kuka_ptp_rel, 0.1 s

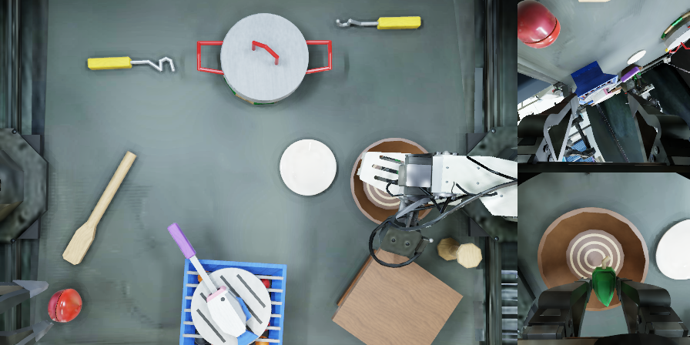R joints -4 -15 46 0 58 -77, 16 -233 73, 0 -1 -100, 27 96 0, 27. L joints -93 -16 48 53 83 -92, -177 308 160, 19 -81 -55, 87 -12 48, 63. Camera -2 -3 844, 3 -1 -100, 0 -100 1

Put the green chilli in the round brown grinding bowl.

R: PTP_REL {A1 0.21, A2 1.20, A3 0.95, A4 0.01, A5 -1.83, A6 0.21}
R: GRIP(0.0)
L: PTP_REL {A1 -1.62, A2 0.34, A3 0.86, A4 -0.76, A5 -1.22, A6 -4.38}
L: GRIP(64.2)
